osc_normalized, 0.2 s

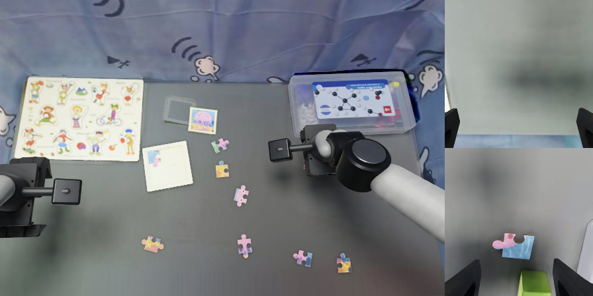R 411 -212 58, 2 1 -100, 100 7 2, 53. L 302 331 138, 0 0 -100, -100 -4 0, 89. Camera 230 -6 743, 29 -1 -96, 1 -100 1

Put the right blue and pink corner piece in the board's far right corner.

[0.002, -0.023, -0.007, -0.001, 0.006, -0.031, -0.19, 0.000, 0.000, 0.000, 0.000, 0.000, 0.000, -0.99]
